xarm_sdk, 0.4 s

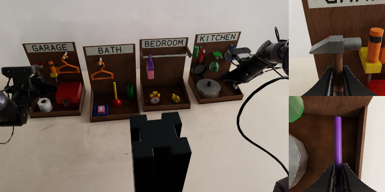R 531 -411 55, 49 9 -87, 18 -98 0, 8. L 520 325 124, 99 1 -14, 1 -100 -1, 11. Camera -132 -8 579, 76 -5 -65, -7 -100 0
right.set_servo_cartesian([530.8, -410.7, 55.3, 179.9, -29.8, 10.3])
right.set_gripper_position(69)
left.set_servo_cartesian([520.0, 325.3, 124.0, -173.8, -82.0, -5.4])
left.set_gripper_position(93)

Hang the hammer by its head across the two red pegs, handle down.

right.set_servo_cartesian([530.7, -410.9, 55.4, 179.9, -29.8, 10.3])
right.set_gripper_position(0)
left.set_servo_cartesian([522.2, 328.4, 120.2, -177.7, -82.1, -1.1])
left.set_gripper_position(0)
